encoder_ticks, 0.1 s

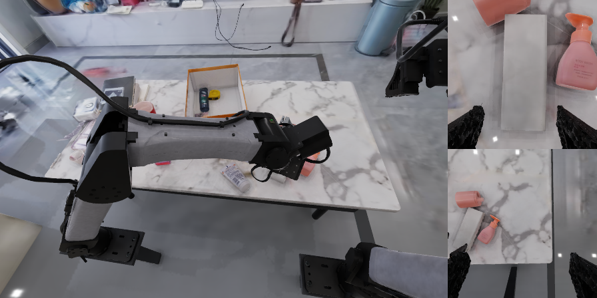R joints -14 78 99 -84 -5 -12, 279 -360 307, 46 -2 -89, -2 -100 1, 94. L joints -67 131 109 -46 -21 -42, 263 -155 68, 47 -18 -87, -36 -93 0, 70. Camera -41 -76 552, 56 15 -81, 14 -99 -8
1888,2936,3172,1095,1988,1913,94,1281,3542,3288,1529,1808,1565,70

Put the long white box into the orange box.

1888,2936,3172,1095,1988,1913,94,1281,3549,3281,1544,1811,1565,71
